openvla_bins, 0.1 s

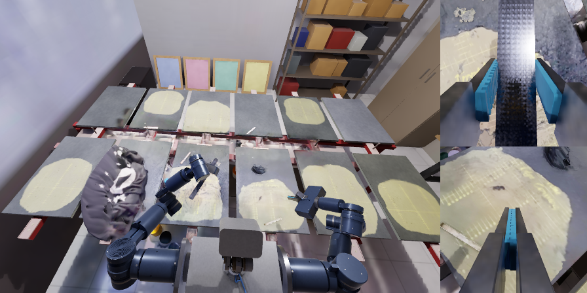R 380 280 935, -44 13 89, 64 -65 41, 0. L -70 153 1098, 15 31 94, 91 33 -25, 28. Camera 1063, 2 -64 -77

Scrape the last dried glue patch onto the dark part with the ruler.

128 128 128 128 128 128 0 128 128 128 128 128 128 0
